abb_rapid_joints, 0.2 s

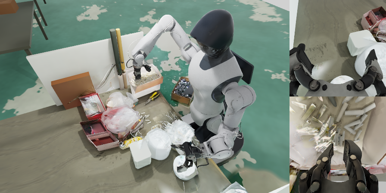R joints 69 -56 -100 -103 -126 -1 -39, 380 -417 185, 7 0 -100, -1 100 0, 22. L joints 83 -84 -123 -126 51 -33 -63, 457 347 294, 92 -25 -30, -26 -97 0, 121. Camera 718 625 1186, -24 -62 -74, -93 38 -2
T_ROB_R: MoveAbsJ [69.2,-56.2,-100.0,-102.8,-125.7,-0.9,-39.2], vmax, fine, tool0;
T_ROB_R: g_MoveTo 21.8;
T_ROB_L: MoveAbsJ [83.3,-83.9,-122.6,-126.3,51.3,-32.6,-63.2], vmax, fine, tool0;
T_ROB_L: g_MoveTo 120.6;

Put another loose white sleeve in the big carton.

T_ROB_R: MoveAbsJ [71.8,-57.3,-99.8,-103.6,-124.7,-1.1,-41.4], vmax, fine, tool0;
T_ROB_R: g_MoveTo 22.5;
